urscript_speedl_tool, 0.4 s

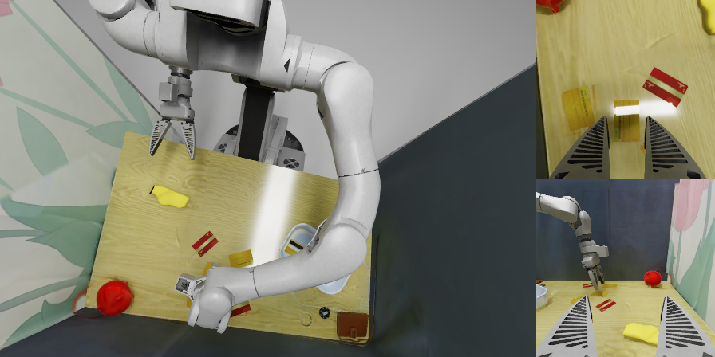R -303 778 231, -11 21 -97, -99 0 11, 119. L -197 935 -157, -20 98 6, 30 0 96, 62. Base. Camera 993, 0 98 19, 100 0 0

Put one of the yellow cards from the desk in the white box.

speedl(in_tool([0.000, 0.000, 0.000, 0.00, 0.00, 0.00]), a=5) # right
rq_move(3) # right
speedl(in_tool([-0.010, 0.001, 0.077, -0.01, 0.00, 0.03]), a=5) # left
rq_move(121) # left
set_base([0.000, 0.000, 0.000])
